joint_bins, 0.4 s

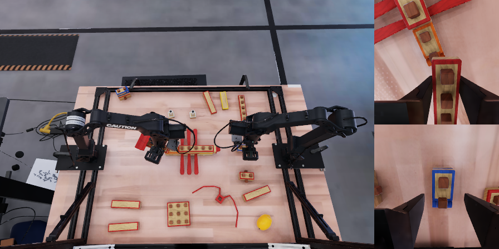R joints -10 81 45 -55 0 -7, 36 -258 60, 0 -1 -100, 100 -6 0, 49. L joints 3 106 81 -66 1 24, 17 126 95, 0 0 -100, -93 36 0, 31. Camera -301 15 1024, 42 0 -91, -1 -100 0

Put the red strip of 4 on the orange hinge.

128 128 128 128 128 128 157 130 144 154 118 128 94 0
